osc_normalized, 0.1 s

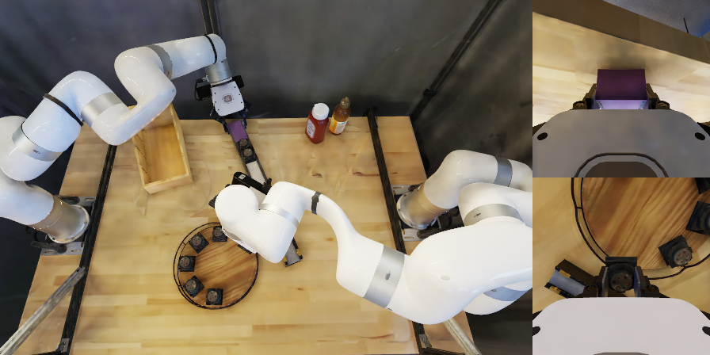R -101 -12 111, 0 0 -100, 56 83 0, 32. L 325 27 27, -63 -22 -74, 34 -94 0, 54. Camera -285 -63 890, 43 -1 -90, -4 -100 -1

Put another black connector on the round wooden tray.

[0.032, 0.030, -0.027, 0.006, -0.002, -0.095, 1.00, 0.000, 0.000, 0.000, 0.000, 0.000, 0.000, 0.72]
